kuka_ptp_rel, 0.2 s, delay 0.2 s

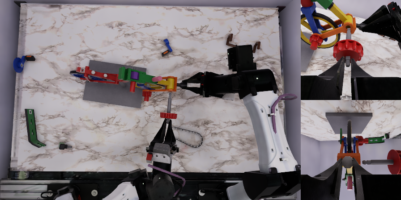R joints 6 116 105 -71 -35 103, 407 -133 170, 5 59 -81, -100 9 1, 19. L joints -72 104 54 51 -67 -16, 281 -62 183, 100 -9 0, -9 -95 28, 8. Camera 301 0 853, 8 -1 -100, 0 -100 1

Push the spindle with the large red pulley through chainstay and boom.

R: GRIP(0.0)
L: PTP_REL {A1 0.91, A2 0.35, A3 0.60, A4 -0.51, A5 0.65, A6 -0.42}
L: GRIP(0.0)
